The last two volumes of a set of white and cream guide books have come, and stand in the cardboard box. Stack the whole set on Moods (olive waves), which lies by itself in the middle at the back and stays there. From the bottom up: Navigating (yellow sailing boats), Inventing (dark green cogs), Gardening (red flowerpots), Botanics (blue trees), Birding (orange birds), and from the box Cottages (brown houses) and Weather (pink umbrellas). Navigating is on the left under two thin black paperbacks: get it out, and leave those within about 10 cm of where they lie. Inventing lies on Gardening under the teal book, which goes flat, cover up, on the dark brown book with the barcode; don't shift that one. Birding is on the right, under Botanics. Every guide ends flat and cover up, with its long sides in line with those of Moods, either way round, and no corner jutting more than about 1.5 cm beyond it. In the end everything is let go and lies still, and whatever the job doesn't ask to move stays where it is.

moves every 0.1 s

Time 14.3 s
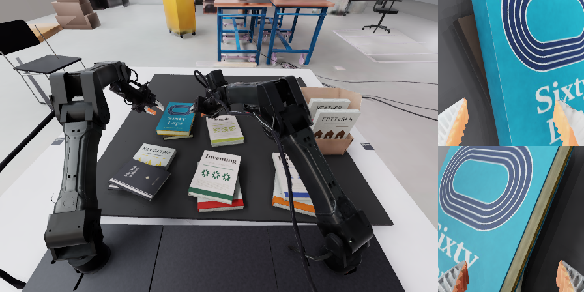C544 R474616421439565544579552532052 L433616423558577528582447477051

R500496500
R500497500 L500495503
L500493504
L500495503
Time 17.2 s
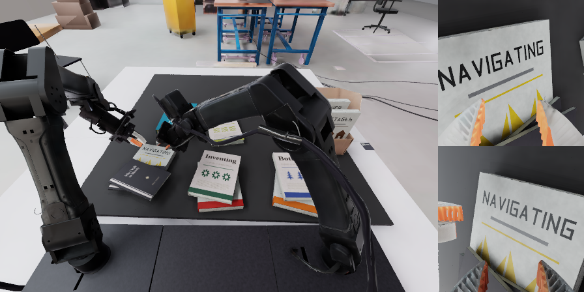C544 R449613367437572529576565501029 L430616372568573500570435470031

R499512494498506499500 L499502484
R498510496499505500500 L499501488
R497508498500505500500 L498500490
R497509497499504499500 L498500491
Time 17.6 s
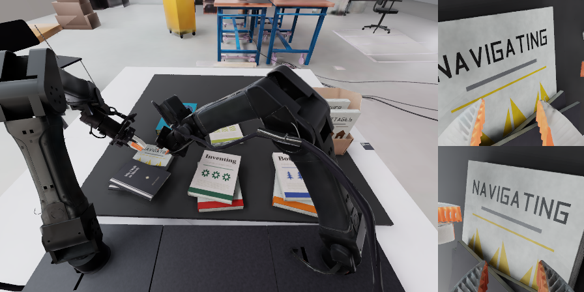C544 R449616364439574529576565497029 L430619369569572498569434469031

R497509497499504499500 L497500491
R498510497499504499500 L497500492
R499512497499504498500 L497500492
R500512499500503498500 L498499492
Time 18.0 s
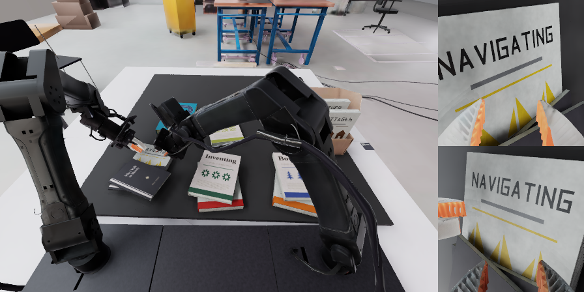C544 R448617362439574528576565496029 L430621369569573499569434469031

R500510501500503498500 L498497492
R501510502500503499500 L498496492
R501510502500503499500 L498496492
R501510503500503498500 L499496492
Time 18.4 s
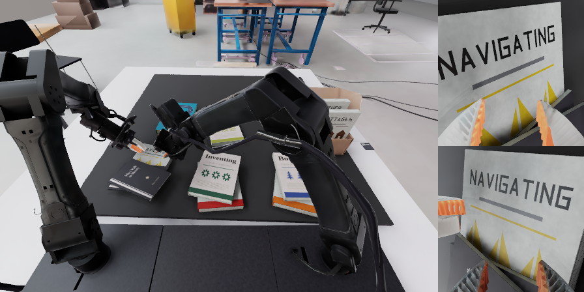C544 R448618362439574528576565496029 L430621368569573499569434469031

R500508503501503498500 L499495493
R500507503 L499495494
R499507502 L498495497
R499507501 L499497497
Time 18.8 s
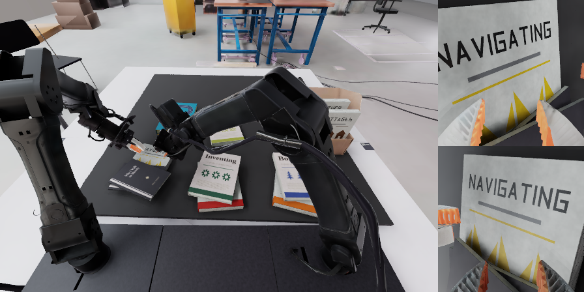C544 R448618362440574530576564495029 L430620368568573500569435468031

R500507501 L500500497
R500506500 L500501497
R499504500 L501501497
L501500498
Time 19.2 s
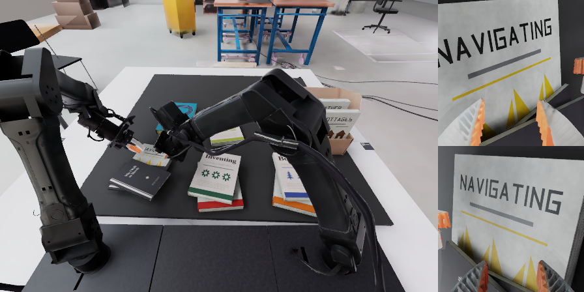C544 R449620362441575530577563494029 L430620367568573499570435469031

hold
R499498501
R499497501
R499498500
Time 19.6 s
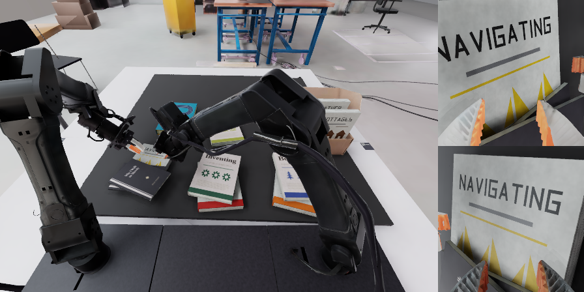C544 R448620362441575530577563494029 L430620367568573499569435469031

R499498500
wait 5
R498506500499500501500 L498509501499501499500
R496513499 L497517501
R498519497498499500500 L496521500499501500500
R501524493497499498500 L495524498
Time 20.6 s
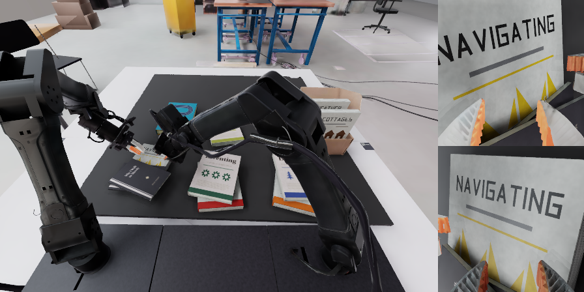C544 R448622363441575530577564494029 L429621366568573498569435469031

R498508483498499500500 L492516490500501502500
R494493474499499502500 L490507481501501503500
R493491468 L489504476502501503500
R495491466 L489500477503501503500
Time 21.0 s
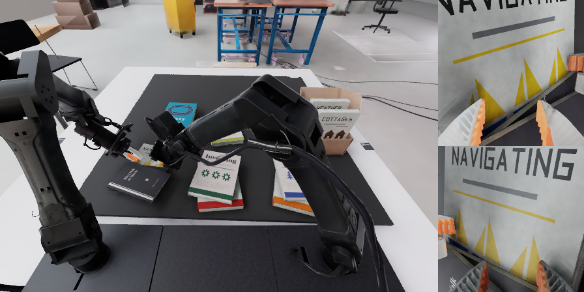C544 R445624356440574529577564495029 L427624359568574497570435470031

R497492468 L489501477503501502500
R498493470 L490503477503502502500
R499493471 L490504475502502501500
R499493471 L491505474
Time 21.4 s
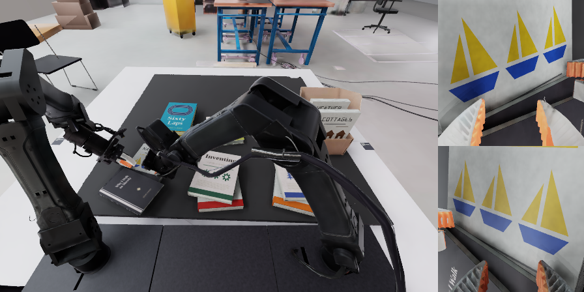C544 R442623347439574528576565495029 L425623351568574498570435469030

R499494471 L491504473
R500495471 L492504471500502501500
R502485487500501501500 L495495488501502501500
R503474503501501502500 L499487505503501500500
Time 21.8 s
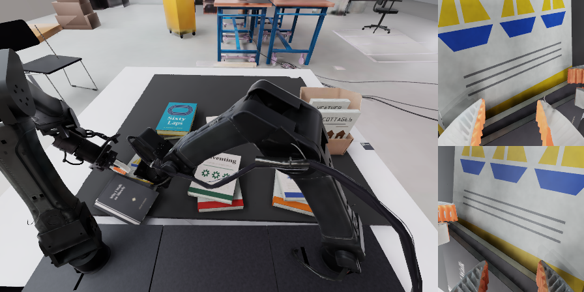C544 R439622339438574528576565496029 L423622345568574499570436469030

R506462516502502502500 L498481515500501500500
R506450521503503501500 L495477521498499500500
R513463528503503497509 L493485527496499503505
R522484531502502492509 L492498529493498505505
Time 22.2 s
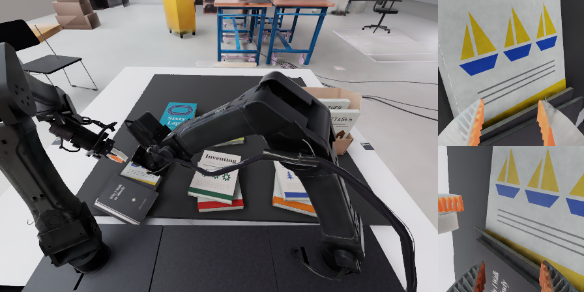C544 R439612345438572531574567495035 L420616353565576502572439466033

R524501522501501491505 L496507518492498503500
R528516519499501488509 L494516517491497504507
R526521516499500488509 L493519517492497505507
R524522516499500489505 L491519522495498506500
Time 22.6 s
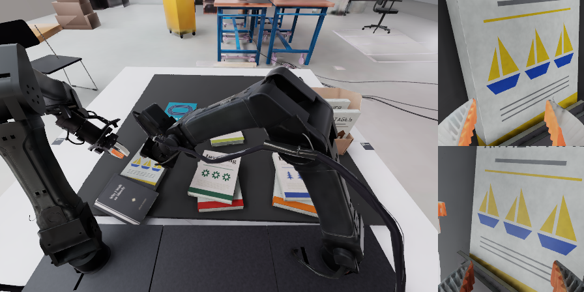C544 R445614352444576533579561493046 L418618359562579499575441470041

R519527512499500490500 L496521516496499505500
R514528507499500492500 L500521509497499503500
R509526502499499494500 L502521506498499502500
R508521501500499495500 L503520504
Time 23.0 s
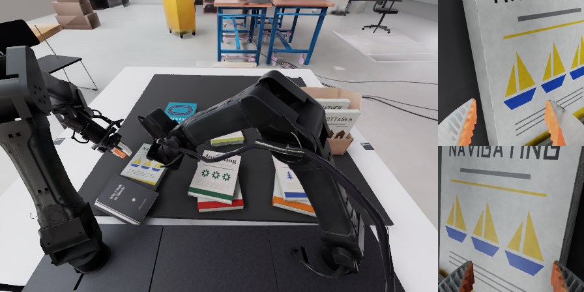C544 R447621354448579532582557492046 L418621362559581498577443471041

R506517501500499496500 L504520502
R506516502501499497500 L504520501497499501500
R506517501500499497500 L503520502497499501500
R507518501500500497500 L503519501
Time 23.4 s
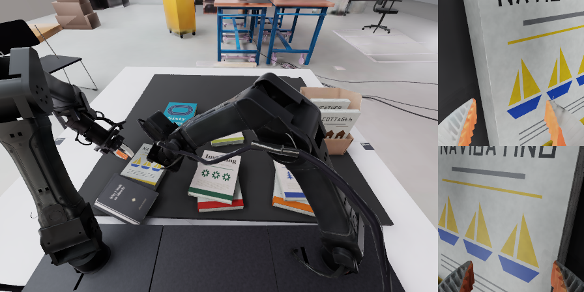C544 R447623354448579532582557493046 L419623362558581498577444471041

R508519500500500496500 L503519501
R508517500500500496500 L503517500
R509516500500500496500 L502515501
R509516501500500496500 L502513500
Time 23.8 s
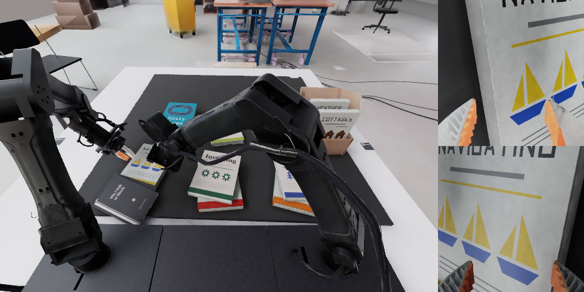C544 R447623354448579532582557493046 L419625362558581498578444471041

R509516501500500496500 L501512500
R509516501500500496500 L502512500
R509516500500500496500 L502512500
R508516500500500496500 L501510499
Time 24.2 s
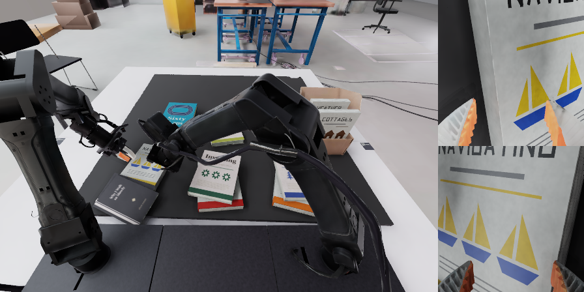C544 R447623354448579532582557493046 L420627362558581497578443472041

R508516500500500496500 L500506500
R508516500500500496500 L500502500
R508516500500500496500
R508516500500500496500
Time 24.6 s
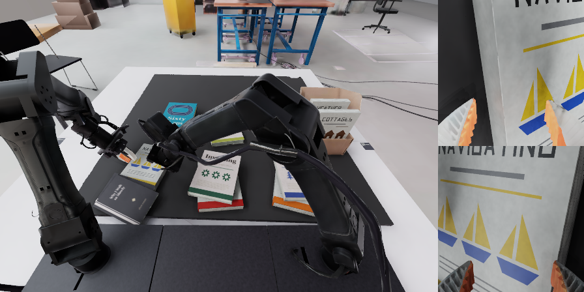C544 R447623354448579532582557493046 L420628362558581497578443473041

R508516500500500496500
R508516500500500496500
R509500500501500497500 L495490501
R510485500501500498500 L490480503
R510492500 L492485502
R509498500 L496492501
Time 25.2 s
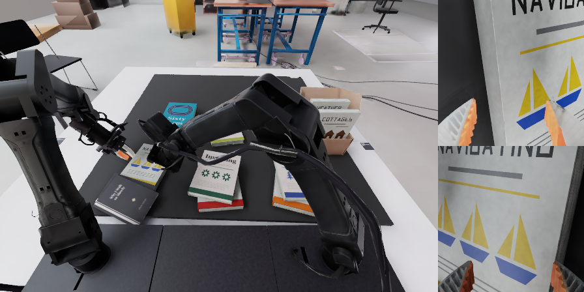C544 R447624354449580532582556493046 L419625364558582497578444473041

R508501500 L500500496
R507503501501500498500 L502502496
R506503501 L502503497
R505505501 L502504499
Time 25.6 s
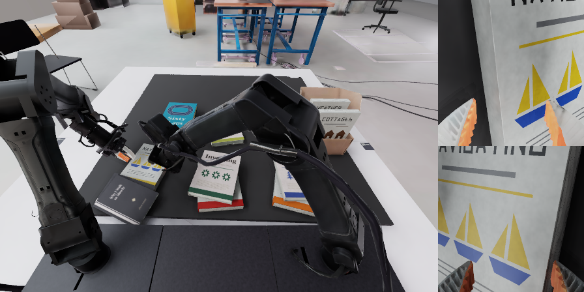C544 R448624354449580532583556493046 L419626362558581496578443474041

R505509501500500498500 L501504500
R505511501 L502505500
R505511500500500497500 L502503501
R505509500 L501502502
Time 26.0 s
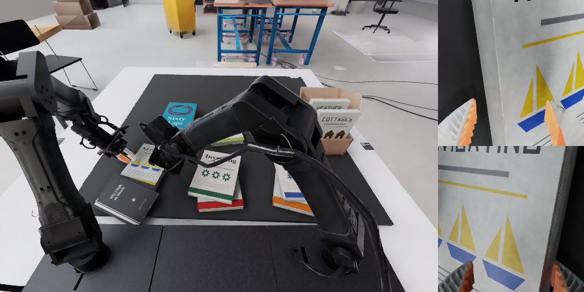C544 R448626354449580532583555493046 L420628362558581496578443473041

R505505501 L500500502
R505503501
R505503501
R505503501
R505503501
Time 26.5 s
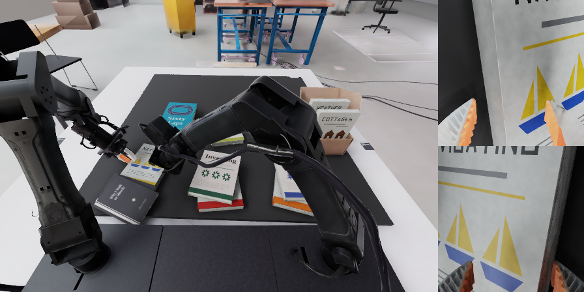C544 R448627354450580532583555493046 L420628362558581496578443473041

R504504500
R504503500
R503501500
hold
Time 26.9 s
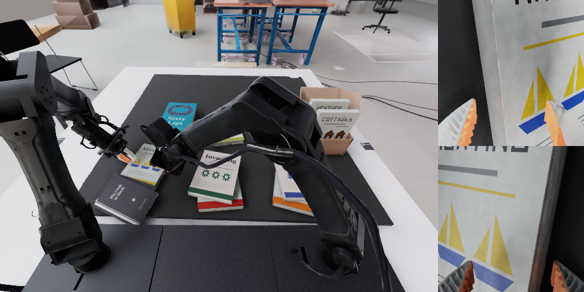C544 R449628354451581532584554493046 L420628362558581496578443473041

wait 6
R499497502 L505500499500501500500
R498496504502501501500 L510500497498503500500
R499497504 L514499495497504499500
R499498504 L516499493496505499500
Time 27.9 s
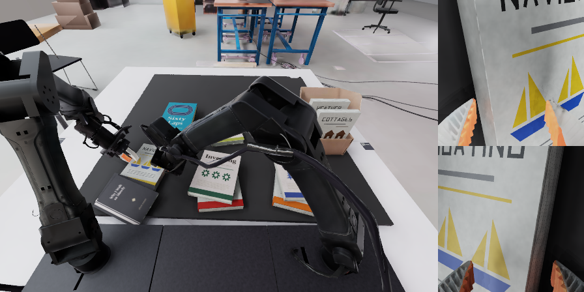C544 R449628354451581533584554493046 L422628362558581495577443471041

R495495504502500502500 L514499491495503498500
R491492504503500504500 L513498489495502497500
R487487504503499506500 L513497488494502496500
R484484504504499508500 L514496487494501495500
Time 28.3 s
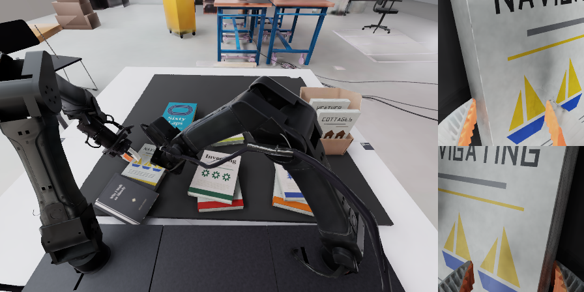C544 R449627355450580534583555493046 L423628362558581494577443470041

R482483503504498508500 L514496487493501495500
R482482503504498508500 L515495486493501494500
R480479503504498509500 L515495486493501494500
R478477504505498510500 L516495485493501493500
R478477505505498511500 L516495485493501493500
R481478506504499509500 L514495487493501495500
R484478507504499508500 L511496489494501496500
R485479506504499508500 L511496489495501496500
R484478505504499508500 L511496489495501496500
R483478504504499508500 L511496489494501496500
R484478504504499508500 L511496489495501496500
R484479505504499508500 L511496489495501496500
R484479505504499508500 L511496489495501496500
R484479505504499508500 L510496489495500496500
R485479506504499508500 L510496489495500496500
R485479506504499508500 L510496489495501496500
R484477510504499509500 L512495492495501496500
R482474513505499509500 L513494495494500495500
R483474518505499509500 L514494500494500495500
R483474522505499509500 L515493506495501495500
